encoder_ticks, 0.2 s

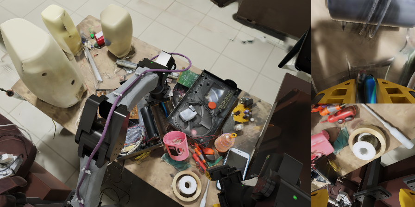R joints -7 85 75 -83 -22 39, 242 -128 168, -1 37 -93, -73 -63 -25, 71. L joints 1 131 105 -57 5 -44, 471 155 24, 12 -9 -99, 69 -70 15, 18. Camera 150 0 757, 37 20 -90, 48 -88 0
1966,3013,2896,1107,1803,2497,71,2064,3543,3248,1401,2106,1551,18

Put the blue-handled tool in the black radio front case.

1966,3013,2896,1107,1803,2497,72,2068,3467,3264,1386,2109,1587,0
